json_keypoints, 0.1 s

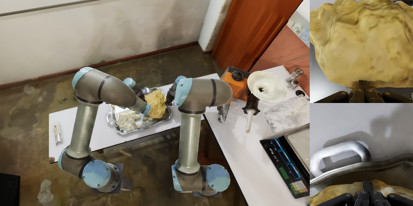R 571 -67 66, -1 26 -96, -100 -4 0, 0. L 572 100 66, 7 -31 -95, -98 -19 -1, 0. Camera -87 11 1283, 47 1 -88, 3 -100 0
{"right": {"points": [572.6, -98.7, 181.8, 581.3, -66.6, 66.1, 561.2, -67.5, 66.1]}, "left": {"points": [563.3, 137.8, 179.8, 562.0, 98.4, 66.0, 581.7, 102.3, 66.2]}}

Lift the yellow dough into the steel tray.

{"right": {"points": [567.8, -93.1, 173.4, 576.4, -59.9, 57.9, 556.4, -60.8, 57.9]}, "left": {"points": [558.9, 135.0, 170.6, 557.5, 94.4, 57.2, 577.1, 98.2, 57.4]}}
